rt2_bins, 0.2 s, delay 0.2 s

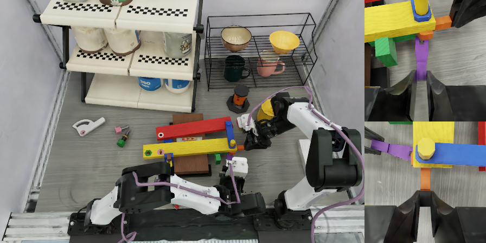R 244 -210 81, -4 71 -71, 100 7 1, 14. L 160 -141 64, 95 -15 -28, -15 -99 0, 14. Camera -193 21 953, 53 0 -85, -2 -100 -1

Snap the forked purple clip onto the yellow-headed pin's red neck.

0 128 128 128 128 128 128 254 129 127 129 127 126 129 255
